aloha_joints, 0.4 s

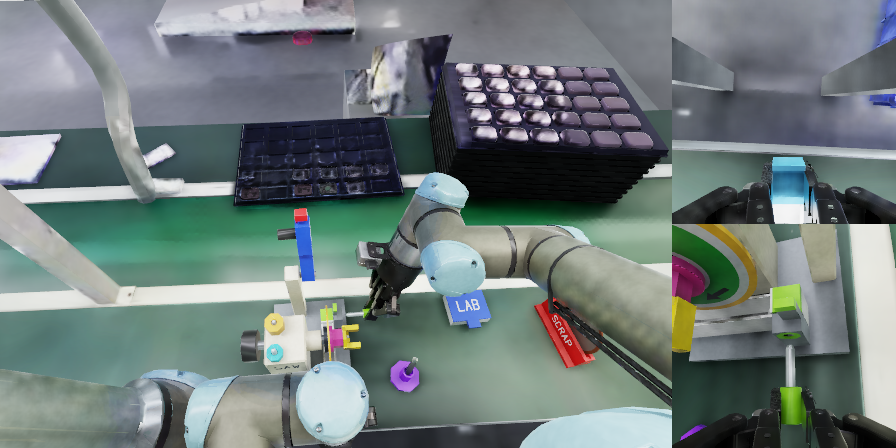R joints 87 -86 129 -115 -72 86, 342 -61 62, -28 33 -90, 96 3 -28, 18. L joints 1 -113 152 -130 -90 -90, 141 25 55, 0 0 -100, -4 100 0, 26. Camera 86 26 770, 56 -3 -83, -5 -100 0
[0.025, -1.980, 2.654, -2.264, -1.571, -1.574, 0.30, 1.520, -1.497, 2.244, -2.001, -1.256, 1.494, 0.20]

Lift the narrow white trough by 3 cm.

[0.025, -2.055, 2.609, -2.140, -1.571, -1.574, 0.00, 1.519, -1.498, 2.244, -1.997, -1.255, 1.495, 0.00]
